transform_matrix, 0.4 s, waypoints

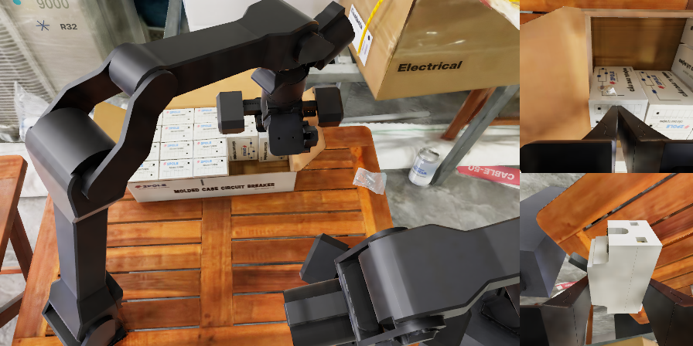R 21 -84 100, 29 -18 -94, 52 85 0, 36. L 292 28 98, 22 2 -98, -4 100 1, 0. Camera -111 80 636, 51 -3 -86, -5 -100 1
right matrix: -0.804 0.519 0.290 0.021 0.487 0.855 -0.179 -0.084 -0.341 -0.003 -0.940 0.100; gripper: 0.036
left matrix: -0.975 -0.043 0.218 0.292 -0.040 0.999 0.016 0.028 -0.218 0.006 -0.976 0.098; gripper: 0.000

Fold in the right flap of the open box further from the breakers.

right matrix: -0.804 0.519 0.291 0.021 0.488 0.855 -0.178 -0.084 -0.341 -0.001 -0.940 0.100; gripper: 0.030
left matrix: -0.939 -0.025 0.342 0.323 -0.021 1.000 0.017 0.026 -0.342 0.009 -0.940 0.116
